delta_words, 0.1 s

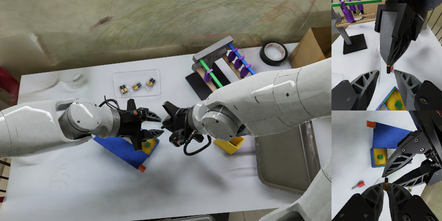R 25 741 230, -49 86 14, -68 -48 56, 7. L -3 755 230, 76 64 14, 18 0 -98, 29. Camera 864, 2 94 35, 100 -2 0

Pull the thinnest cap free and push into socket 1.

R right 0 tipaway 0 close 7 L left 31 up 18 near 3 cw 3 tipleft 1 close 29
